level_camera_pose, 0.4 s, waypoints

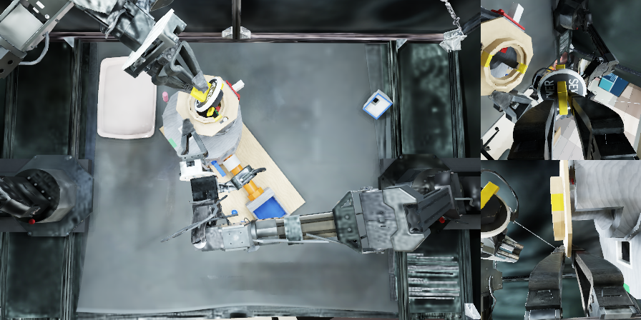R -89 604 129, -13 1 99, -1 100 -1, 4. L -57 497 167, 75 53 -40, 59 -81 3, 10. Camera 846, 2 99 10, 100 -2 0
R478651282487501599499600499004 L486624292575553460559419503010

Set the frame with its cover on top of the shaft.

R478652282486502599498600498000 L485624292574553460559419501000
